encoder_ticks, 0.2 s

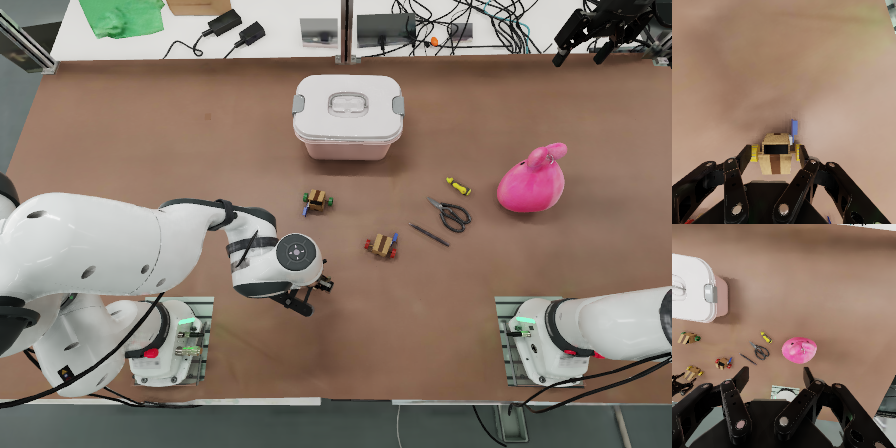R joints 8 -3 -2 -99 2 89 0, 511 -461 428, -13 2 -99, 10 -99 -3, 84. L joints -54 8 -18 -151 7 158 127, 122 122 52, -1 2 -100, 45 89 1, 72. Camera -8 36 932, 32 1 -95, -1 -100 -1
2140,2013,2022,927,2068,3061,2050,84,1432,2135,1838,330,2130,3841,3491,72

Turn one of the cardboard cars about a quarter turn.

2140,2013,2022,927,2068,3061,2050,84,1431,2139,1846,323,2144,3865,3473,73
